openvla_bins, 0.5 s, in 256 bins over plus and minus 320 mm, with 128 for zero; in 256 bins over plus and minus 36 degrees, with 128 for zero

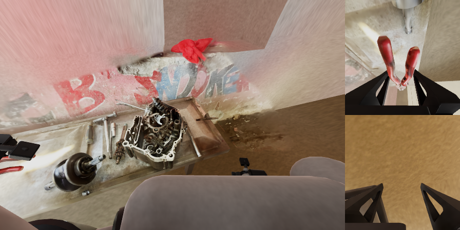R 416 386 720, 20 49 85, 98 -1 -22, 89. L -508 150 356, -31 70 64, 16 71 -69, 54. Base. Camera 516, 0 -69 -72

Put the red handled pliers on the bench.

128 128 128 128 128 128 252 88 160 134 130 93 97 37 128 128 128
